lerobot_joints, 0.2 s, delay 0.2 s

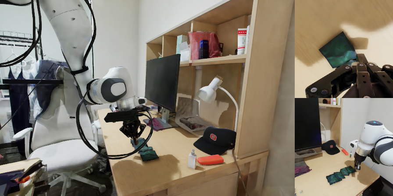R joints -15 11 11 -143 -26 165 -14, 519 -21 78, 21 -10 -97, -57 80 -20, 0. Camera 191 -551 390, 58 80 -16, 81 -59 2
{"j1.pos": -14.6, "j2.pos": 11.0, "j3.pos": 10.9, "j4.pos": -143.1, "j5.pos": -25.8, "j6.pos": 165.2, "j7.pos": -14.4, "grip.pos": 0}

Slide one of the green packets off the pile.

{"j1.pos": -13.5, "j2.pos": 24.7, "j3.pos": 12.9, "j4.pos": -123.2, "j5.pos": -5.8, "j6.pos": 155.7, "j7.pos": 9.2, "grip.pos": 0}
